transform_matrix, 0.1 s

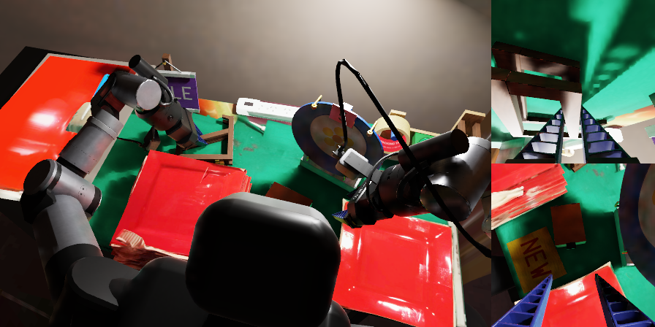R 330 -151 150, 22 48 -85, 91 -42 0, 60. L 519 229 12, 24 -38 -89, 85 53 0, 22. Camera -76 -40 843, 55 13 -83, 24 -97 0
right matrix: 0.354 0.909 0.222 0.330 0.769 -0.417 0.484 -0.151 0.533 -0.001 -0.846 0.150; gripper: 0.060
left matrix: -0.475 0.846 0.244 0.519 0.754 0.534 -0.382 0.229 -0.453 0.002 -0.891 0.012; gripper: 0.022

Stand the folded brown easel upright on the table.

right matrix: 0.356 0.908 0.222 0.330 0.768 -0.419 0.484 -0.151 0.532 -0.001 -0.847 0.149
left matrix: -0.476 0.846 0.242 0.520 0.754 0.534 -0.382 0.229 -0.452 0.000 -0.892 0.013; gripper: 0.000
